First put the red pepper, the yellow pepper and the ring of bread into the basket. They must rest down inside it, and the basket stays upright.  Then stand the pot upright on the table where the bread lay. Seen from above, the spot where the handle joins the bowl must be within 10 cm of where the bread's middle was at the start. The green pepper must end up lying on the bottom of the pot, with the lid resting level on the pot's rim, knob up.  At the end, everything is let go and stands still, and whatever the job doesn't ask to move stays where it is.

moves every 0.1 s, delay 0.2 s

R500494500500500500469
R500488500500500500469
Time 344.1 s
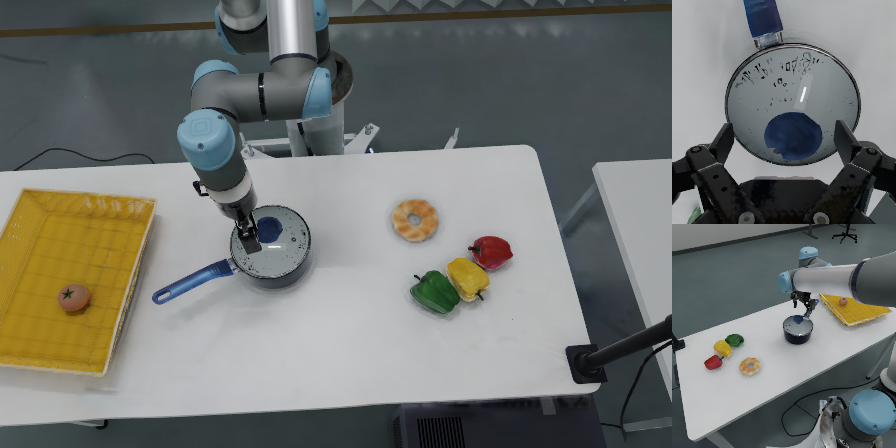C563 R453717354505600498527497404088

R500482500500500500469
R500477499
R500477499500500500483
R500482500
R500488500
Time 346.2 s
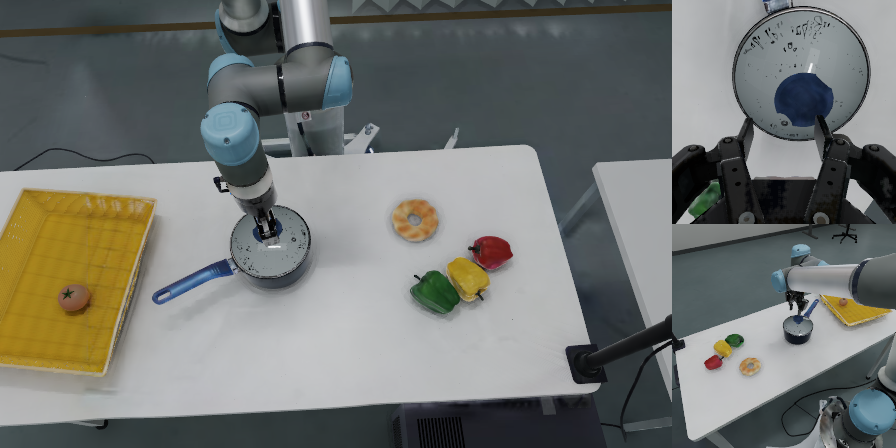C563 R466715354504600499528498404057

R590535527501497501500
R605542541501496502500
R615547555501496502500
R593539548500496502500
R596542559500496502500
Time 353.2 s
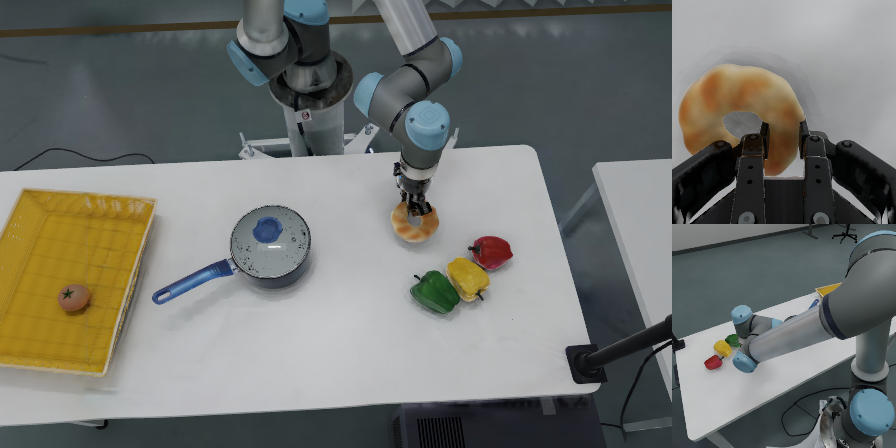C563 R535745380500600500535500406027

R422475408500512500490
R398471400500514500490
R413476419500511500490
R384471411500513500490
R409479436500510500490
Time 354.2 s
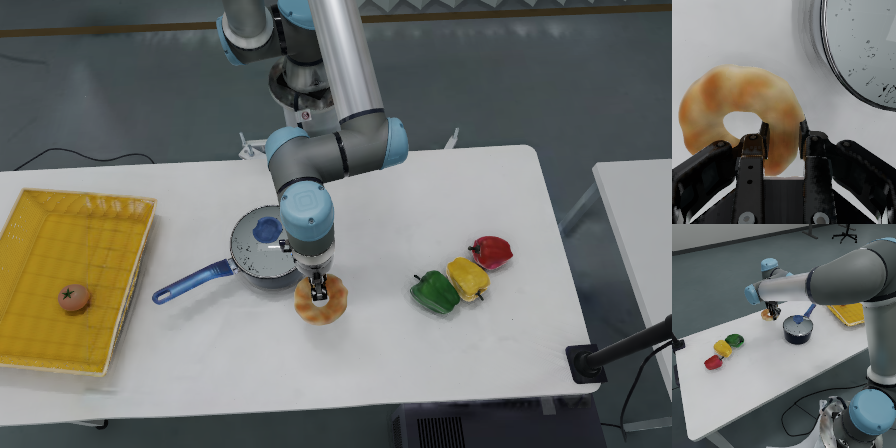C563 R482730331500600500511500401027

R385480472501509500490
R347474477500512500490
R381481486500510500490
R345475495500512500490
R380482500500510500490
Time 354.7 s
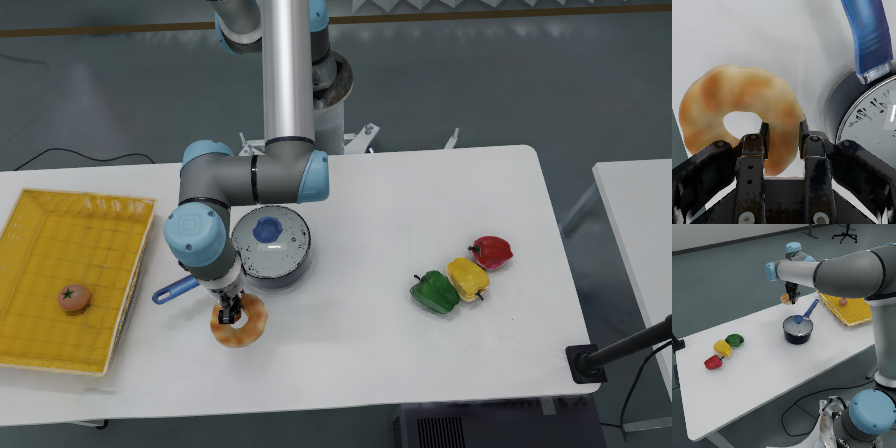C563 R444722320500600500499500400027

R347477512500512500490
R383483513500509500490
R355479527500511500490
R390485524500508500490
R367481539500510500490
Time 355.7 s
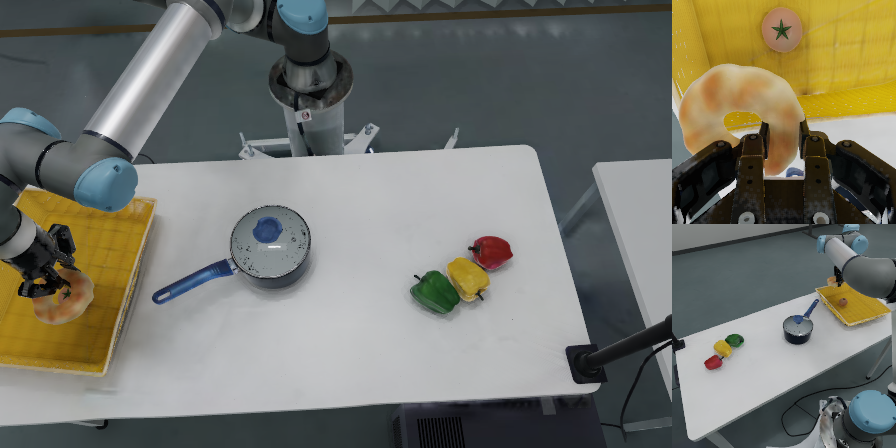C563 R371710329500600500479500402027

R418490549500507500490
R434492541500506500490
R454495530500504500490
R472498518
R485500510
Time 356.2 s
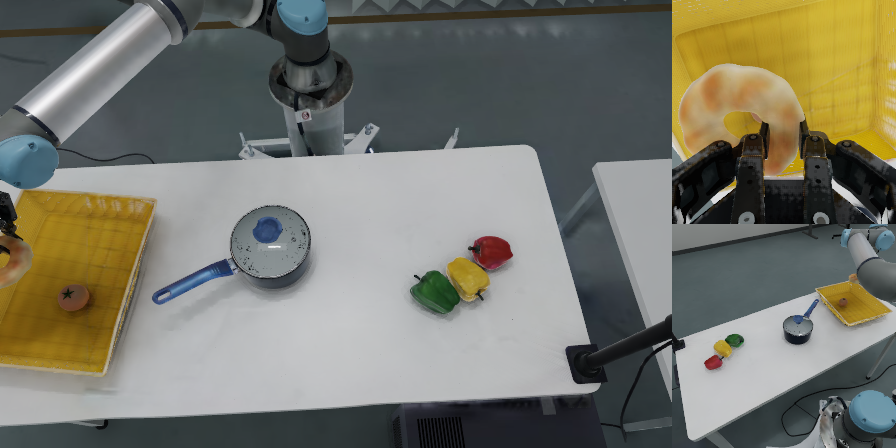C563 R340705345500600500471500404027

R493501505
R496502502
R498502501
R498502500
R499502500
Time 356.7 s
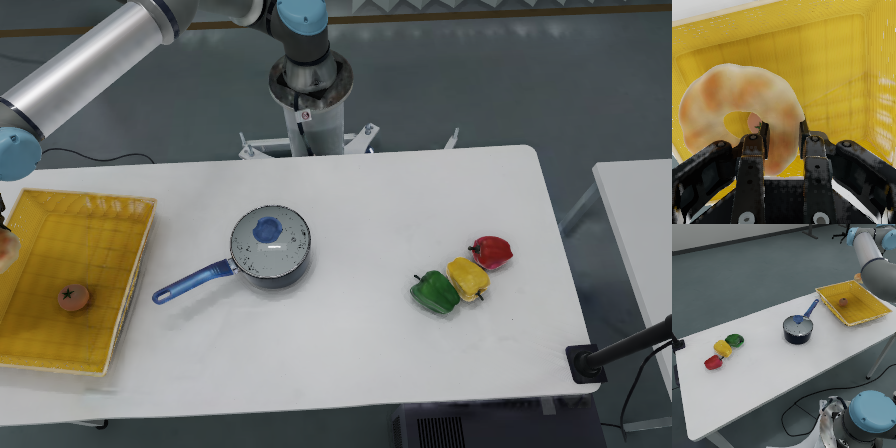C563 R335705348500600500469500405027

R499502500
R499502500
R499502500
R499502500
R499502500
R499502501
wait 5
R499513498
R497545495
R496586494
R498622496
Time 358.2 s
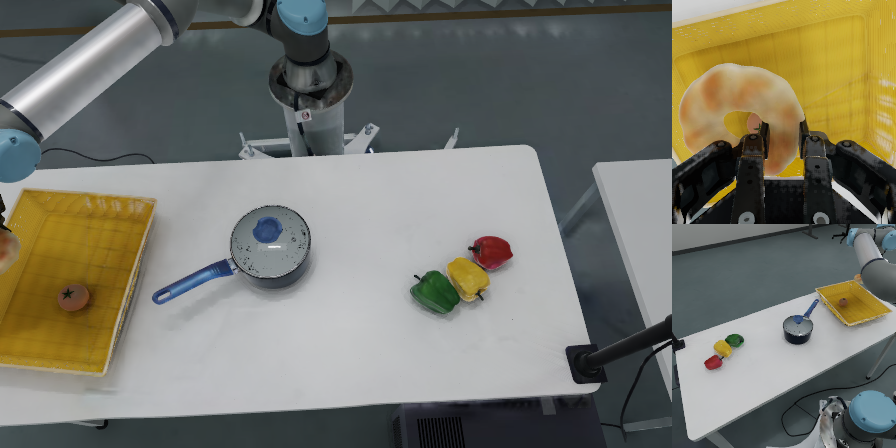C563 R335706348500600500469500405027

R499605498
R502609503
R504589506
R504565505
R503541504
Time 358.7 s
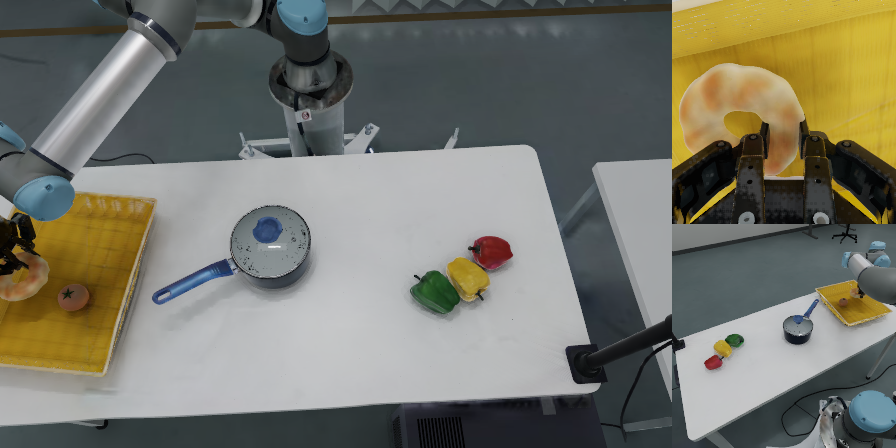C563 R334735347500600500469500405027

R502523503
R501511501
R501505501
R500503500
hold
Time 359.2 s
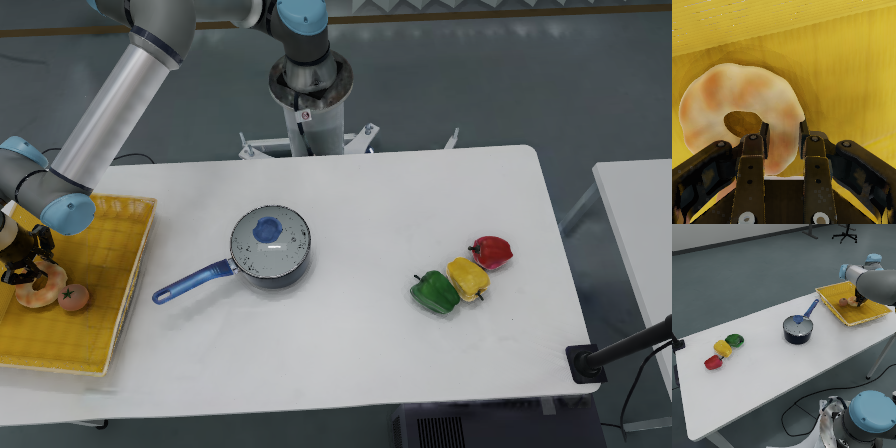C563 R335748348500600500469500405027

hold
hold
R500500500500500500521
R500499500500500500521
R500498500500500500521
R500498500500500500521
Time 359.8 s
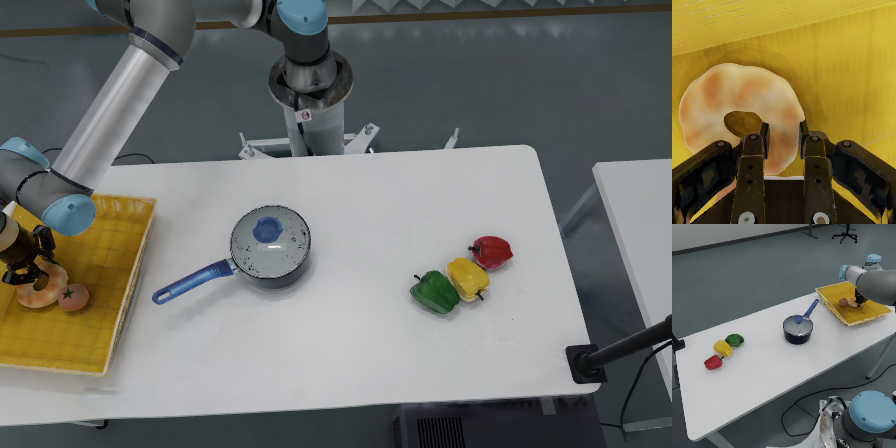C563 R335749348500600500469500405027

R500496500500500500517
R500494500
R500488500
R500482499
R500476499
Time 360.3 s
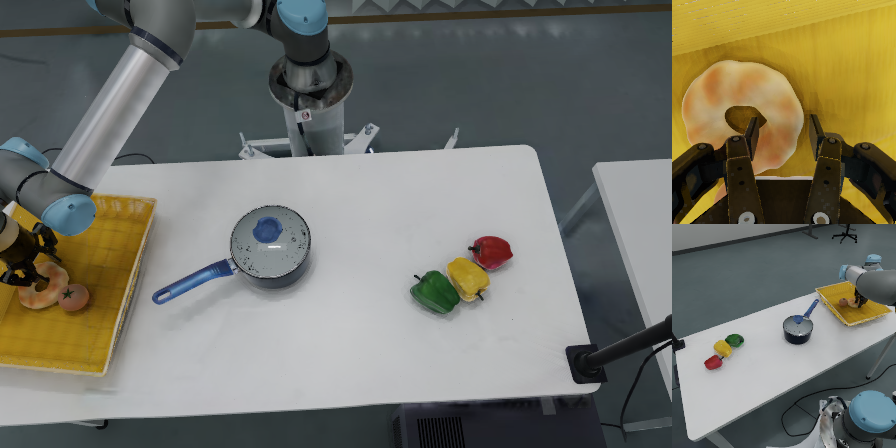C563 R335749349500600500469500405048

R500472499
R500473499
R500473499
R500473499
R500472499
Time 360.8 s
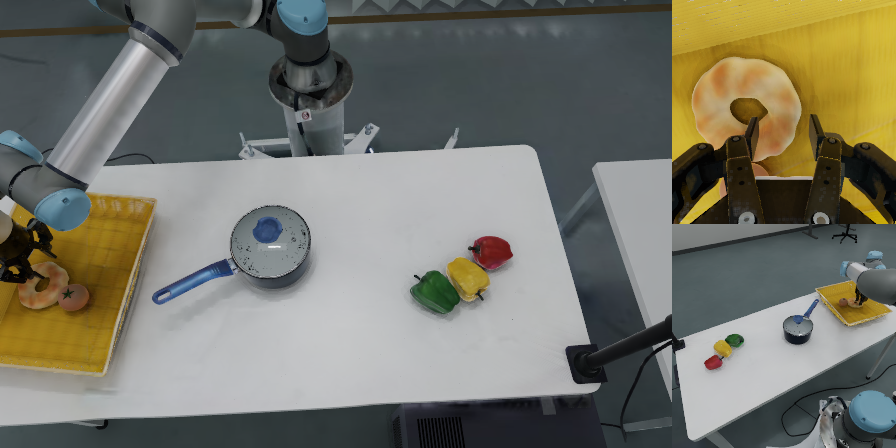C563 R335744349500600500469500405048

R500471499
R500473499
R500472499500500500540
R500472499500500500540
R500472499500500500540
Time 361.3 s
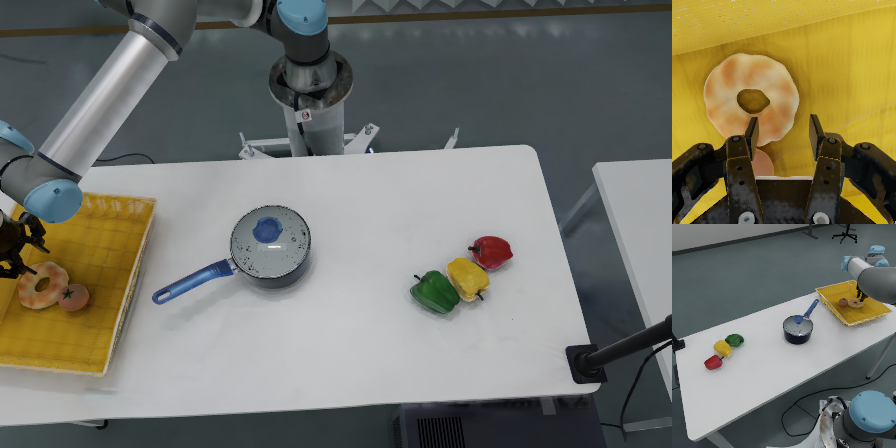C563 R335736349500600500469500405048

R500471499500500500540
R500471499499500500527
R500471499499500500512
R500470499
R500475499
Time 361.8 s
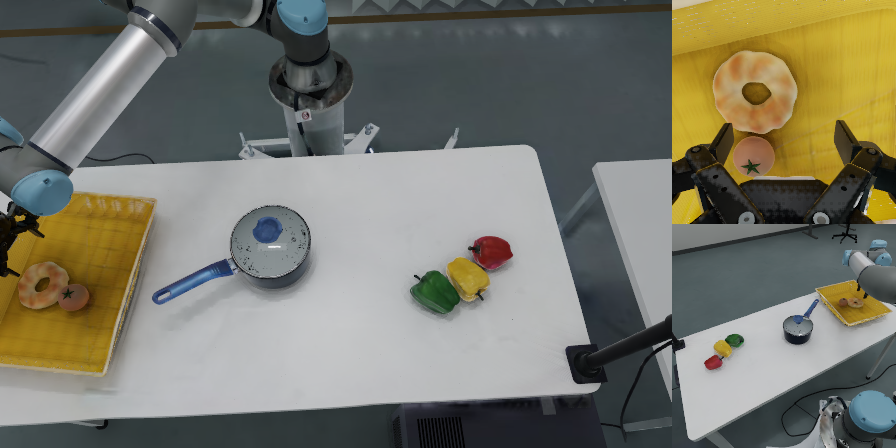C563 R335729349500600501469501405088

R500481500
R500487500
R500491500
R500493499
R501494499
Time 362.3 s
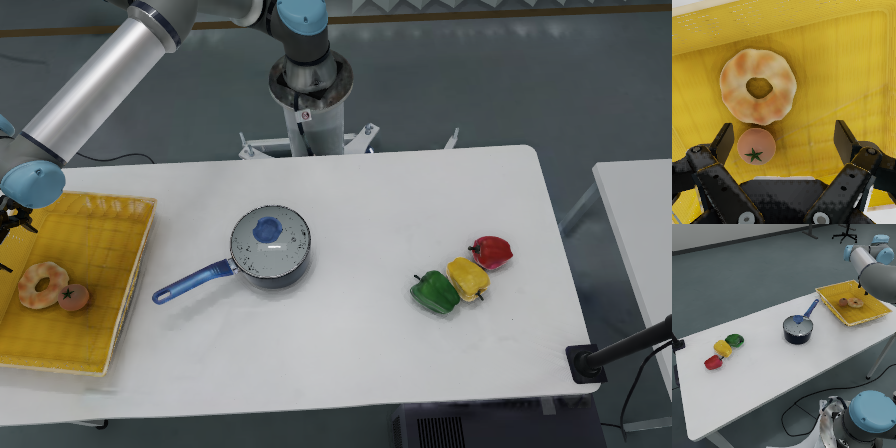C563 R335724349500600500469500405087

R501495499
R501496499
R501497499
R500498500
R500498500
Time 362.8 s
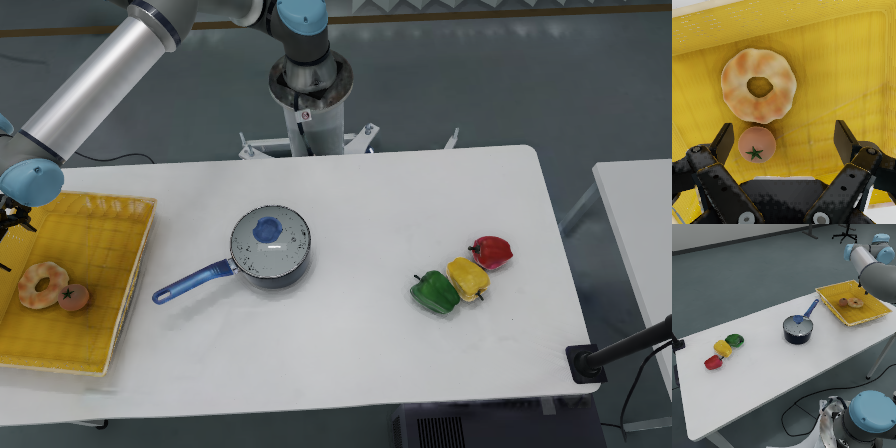C563 R335723348500600500469500405087

R500498500
R500498499
R500498499
R501498499
R501498499
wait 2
R506499495
R522500483500499500500
R547502465500497500500
R579504445500495500500
R615506426500493500500
R599505438500495500500
R627506430500493500500
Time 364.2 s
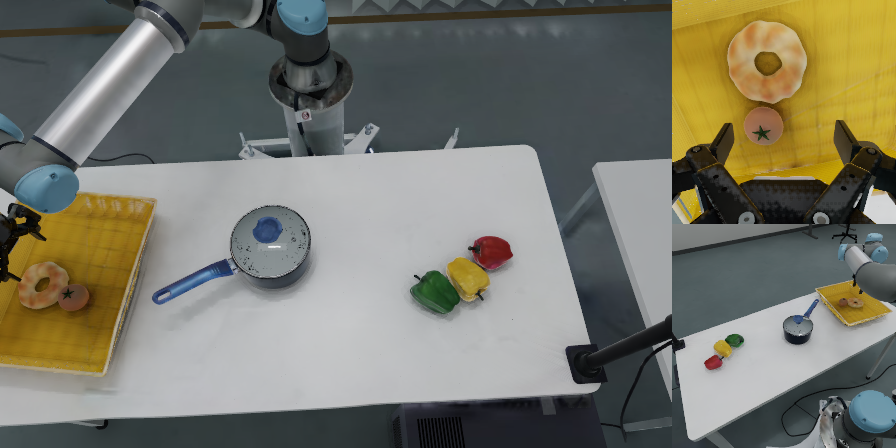C563 R345722341500600500471500404087

R597505450500495500500
R631506442500493500500
R602505457500495500500
R643507450500493500500
R613505463500495500500
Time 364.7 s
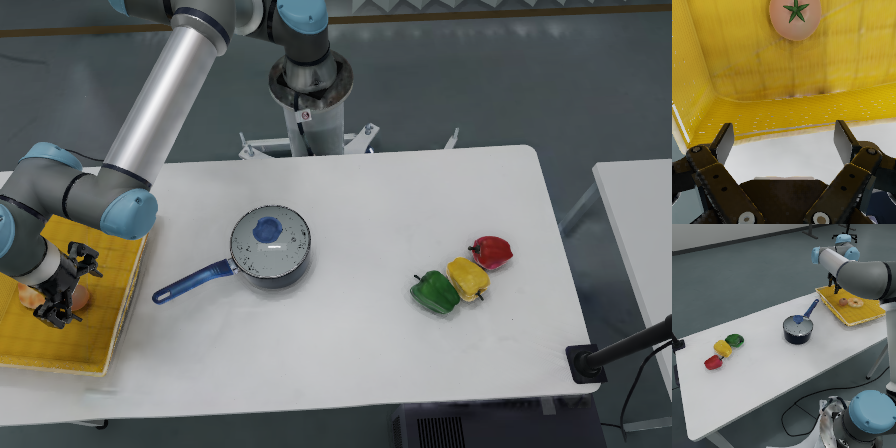C563 R379724322500600500477500403087

R656507460500493500500
R622506472500494500500
R665508474500492500500
R629506483500494500500
R670508490500492500500
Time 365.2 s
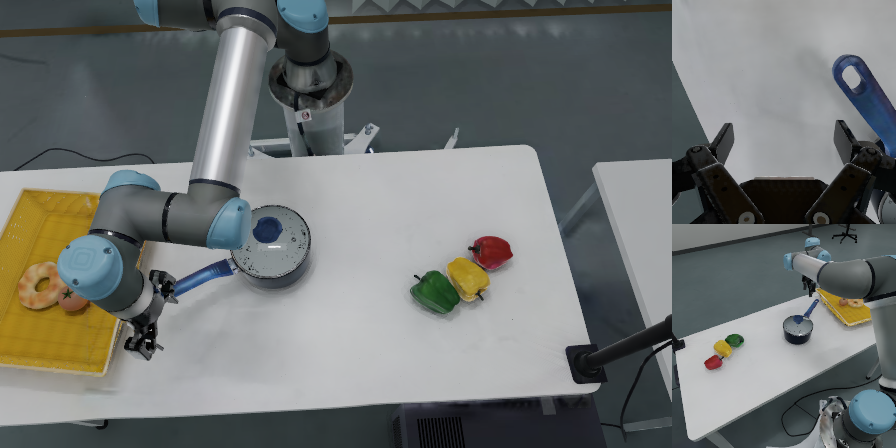C563 R418726309500600500484500401087

R632507496500494500500
R670509507500491500500
R631507509500493500500
R666509524500491500500
R627507522500494500500
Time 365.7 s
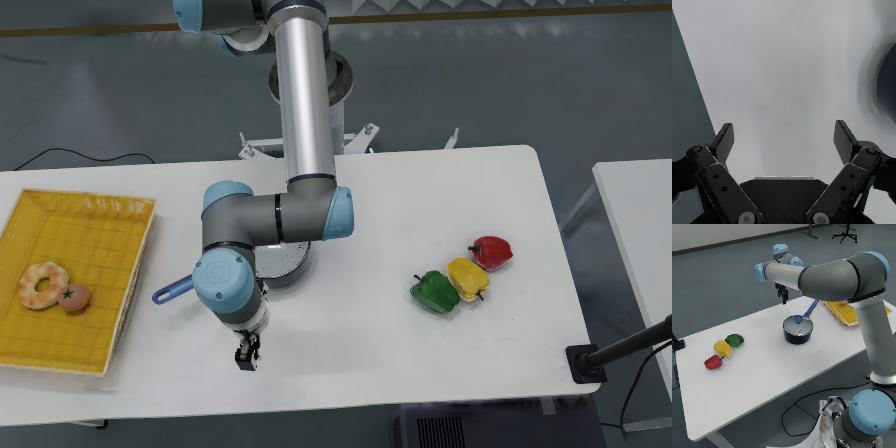C563 R463728305500600500491500400087

R658509539500492500500
R621507533500494500500
R647508551500492500500
R611507542500494500500
R632508559500493500500
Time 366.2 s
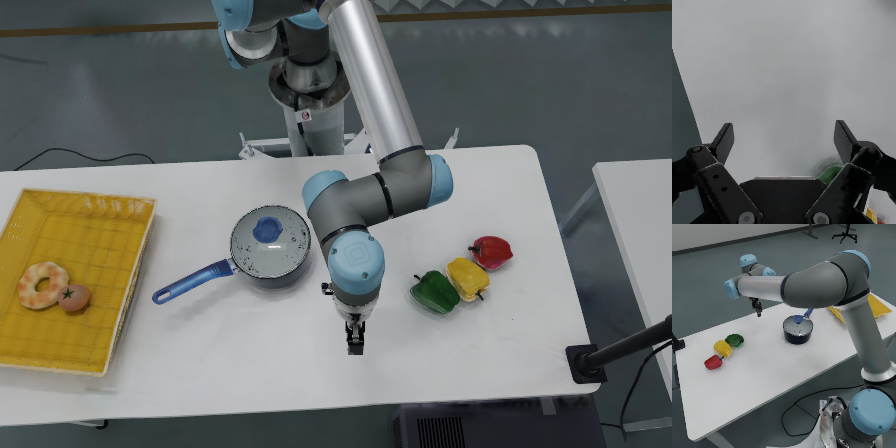C563 R507730313500600500499500400087

R599506547500494500500
R615508564500493500500
R621509577500492500500
R597507564500494500500
R596507571500494500500
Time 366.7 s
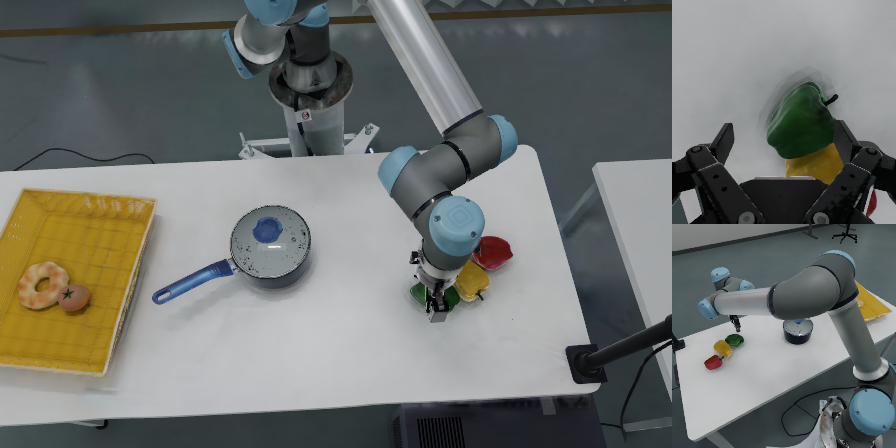C563 R543732328500600500506500400087

R586507570500494500500
R577506567500495500500
R560505555500496500500
R540504538
R523503523
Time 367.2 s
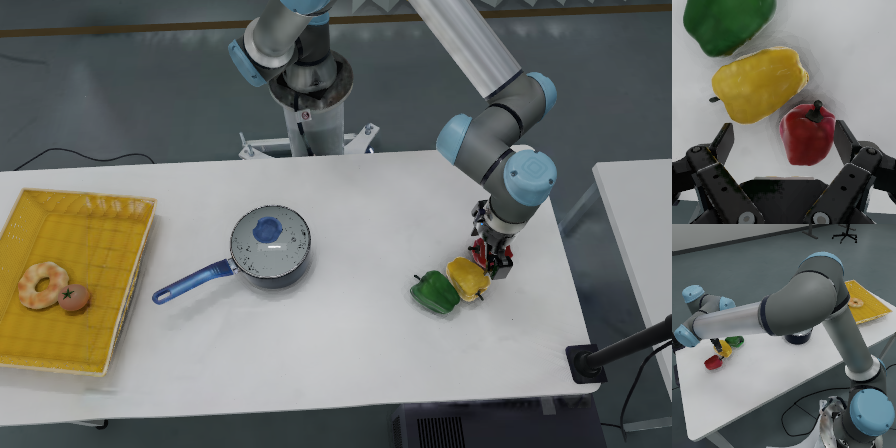C563 R571734348500600500513500401087

R512502512
R506501506
R502501502
hold
hold
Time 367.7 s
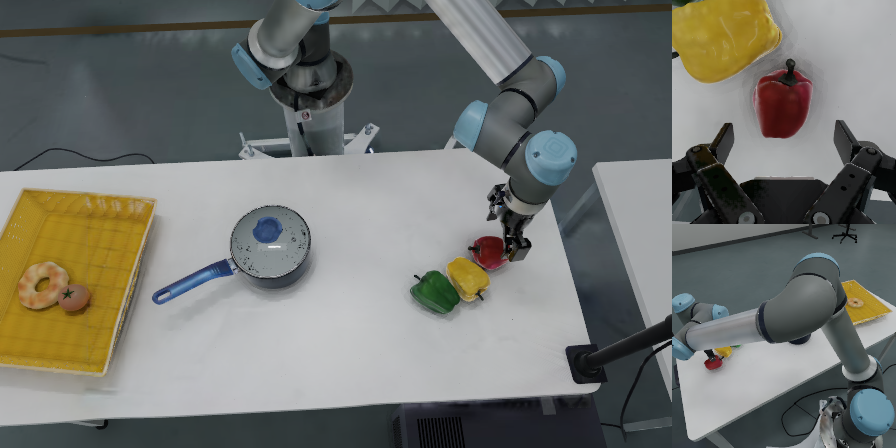C563 R580735356500600500515500401087

R498500499
R498500499
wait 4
R500506499
R500512499
R500518499
R500523500
R500521500
R500522500
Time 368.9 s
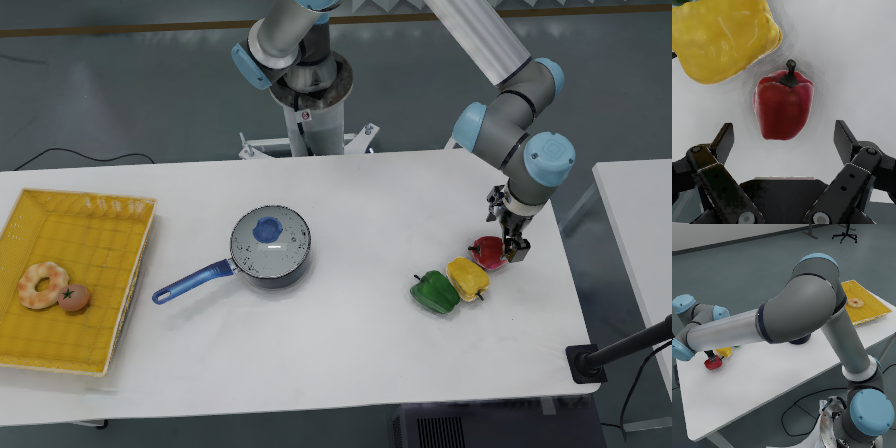C563 R579736356500600499515499401087

R500523500
R500525501
R500526501
R500524501
R500524501
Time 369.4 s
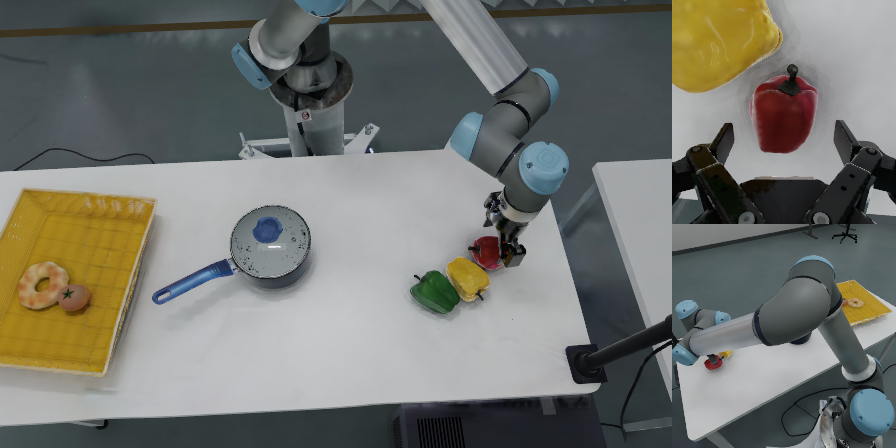C563 R579742356500600499515499401087

R500523501
R500520500
R500517500
R500512500501500501460
R500509501501500501460
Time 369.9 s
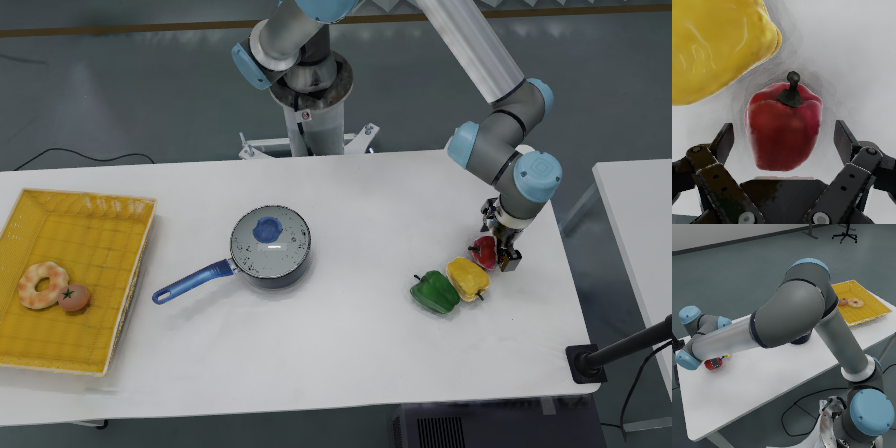C563 R579749356500600499515499401087

R500505501501500501460
R501503501
R501501500500500500460
R501500500500500500460
R501498500500500500460
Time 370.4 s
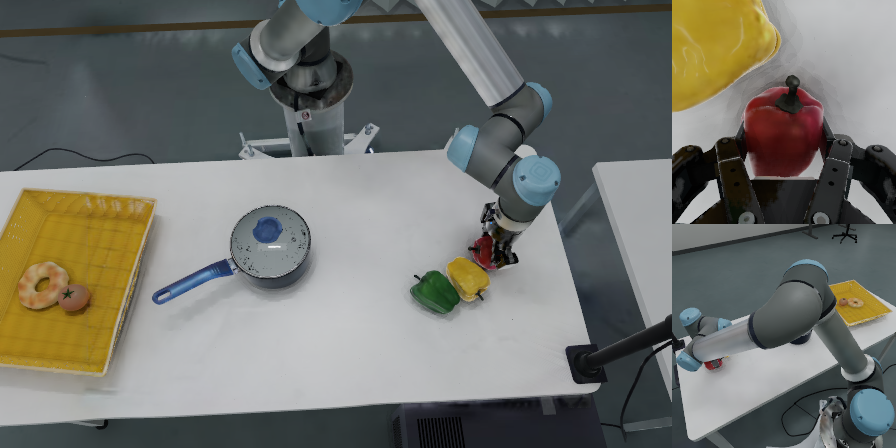C563 R579751356500600500515500401059

R501495500500500500460
R501489500500500500460
R501483500
R501479500
R501476500
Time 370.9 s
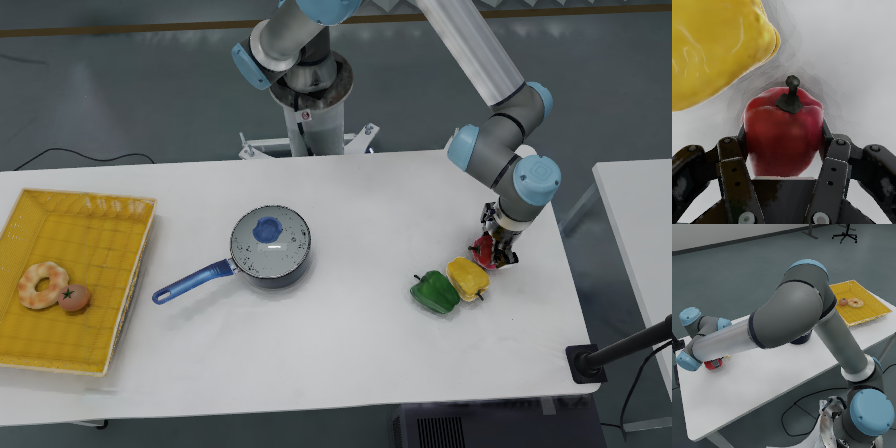C563 R579750356500600500515500401058

R501475500
R501475500
R501477500
R501477500
R501477500
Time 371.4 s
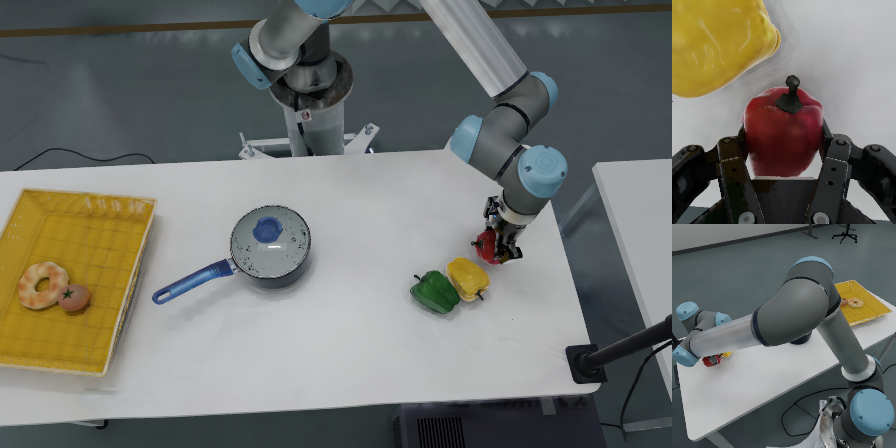C563 R579743356500600500515500401058

R501476500
R501475500
R501474500
R501474500
R501477500
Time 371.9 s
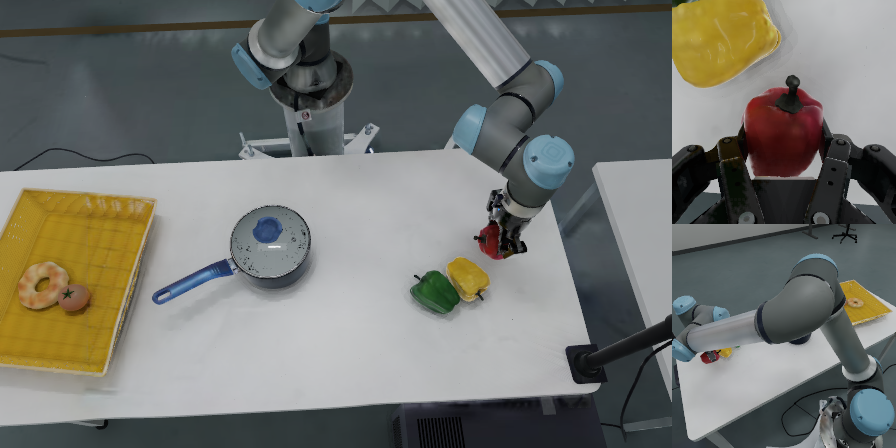C563 R579736356500600500515500401058

R501483500
R501489500
R501493499
R501496499
R501498499
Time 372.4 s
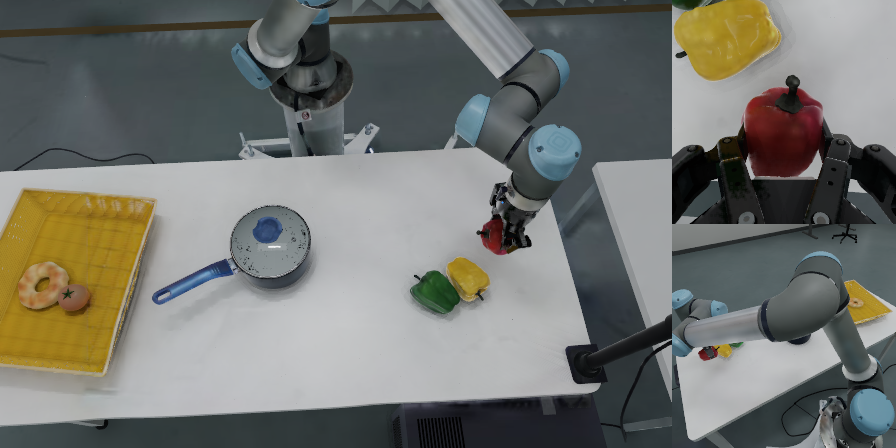C563 R579731356500600500515500401058

hold
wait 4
R497500497
R486500488
R469499475500499500490
R446498459
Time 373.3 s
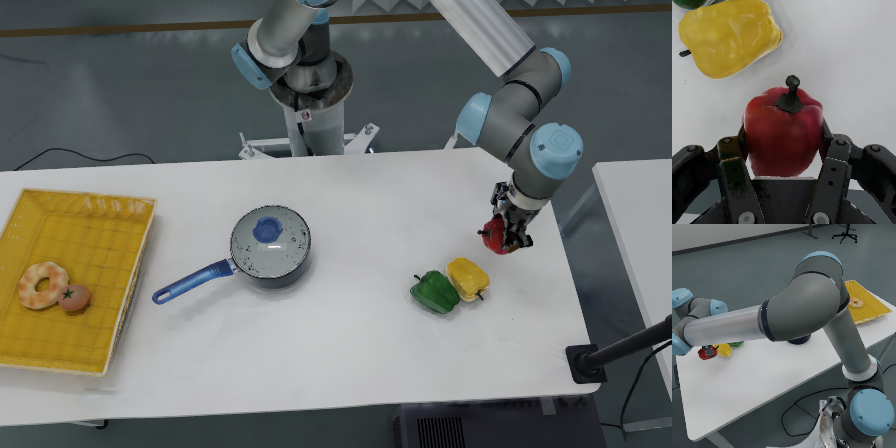C563 R579729355500600500515500401058

R421496443500498500490
R395495430500497500490
R411496443
R391495438
R369494436500497500490
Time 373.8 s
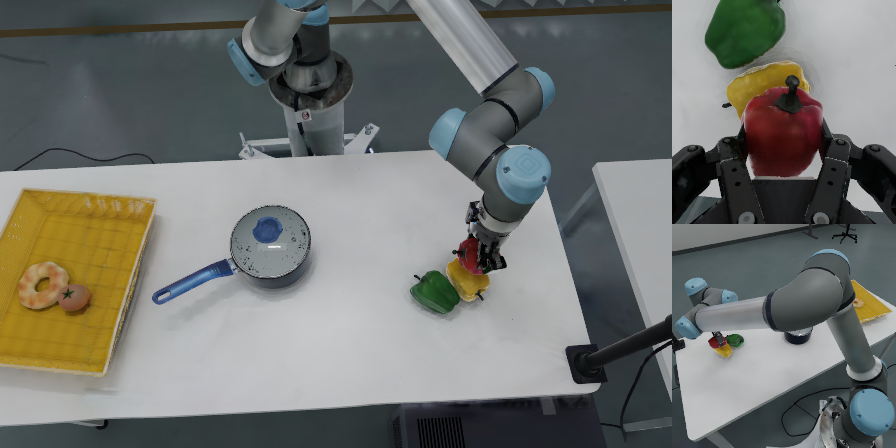C563 R562728342500600500516500401058

R391495449
R363494447500497500490
R396496463
R365495461500497500490
R396496472
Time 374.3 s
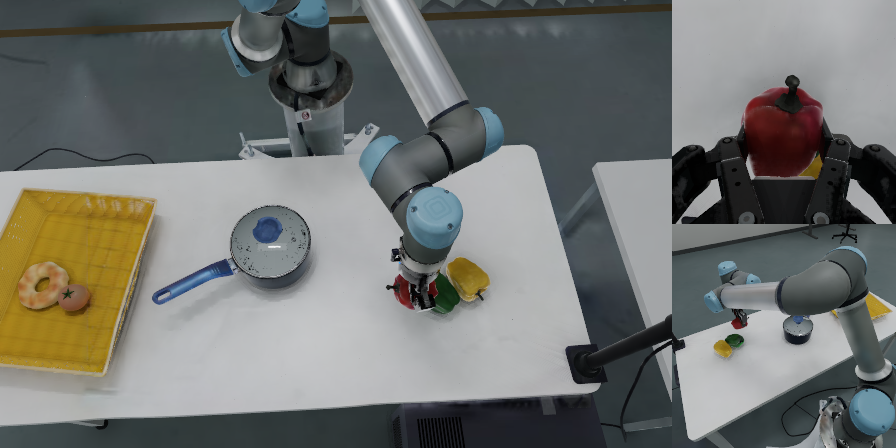C563 R527726325501600499519499402058

R360494472500497501490
R391496481
R354494484501497501490
R386496490
R350494497
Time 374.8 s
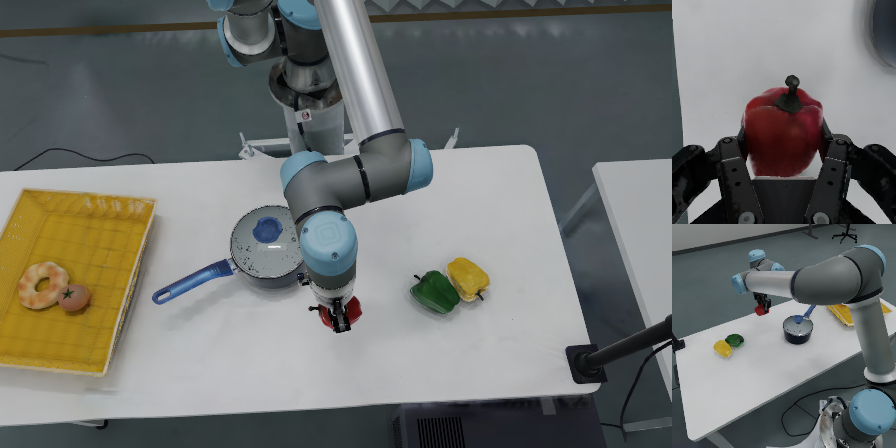C563 R490724316500600499522499402058

R384496501
R349494511500498500490
R383496511
R350495524500497500490
R385496521
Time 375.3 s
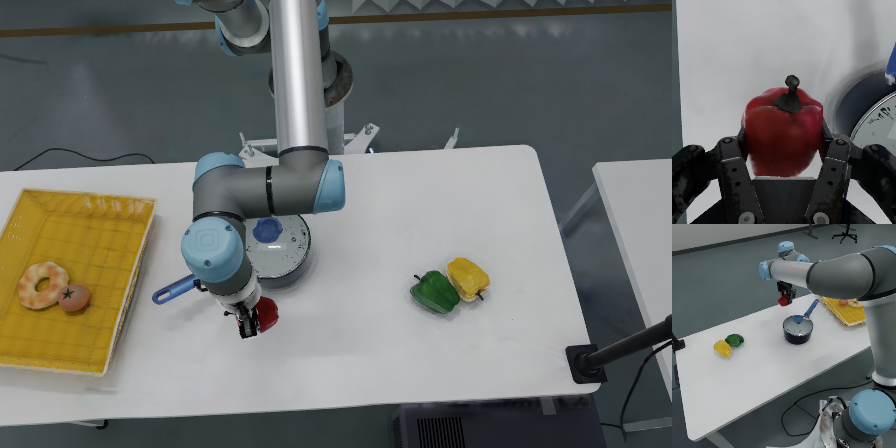C563 R451722314500600500524500403058

R356495536500497500490
R390496530
R364495547500497500490
R396497538
R374495555
